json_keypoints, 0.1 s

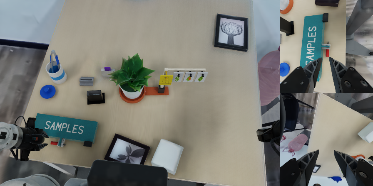R 310 -400 217, 32 12 -94, -34 94 1, 43. L 214 366 72, 20 -26 -94, -98 -4 -20, 21. Camera 20 -25 988, 43 6 -90, 13 -99 0
{"right": {"points": [271.7, -414.1, 329.5, 320.8, -429.3, 216.5, 299.4, -369.9, 216.9]}, "left": {"points": [190.0, 397.1, 185.4, 193.7, 364.8, 68.1, 234.0, 366.3, 76.2]}}

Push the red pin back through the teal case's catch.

{"right": {"points": [271.9, -413.8, 329.6, 320.7, -428.7, 216.6, 299.6, -370.1, 217.0]}, "left": {"points": [189.0, 400.4, 197.6, 192.8, 368.0, 80.3, 233.0, 369.5, 88.4]}}
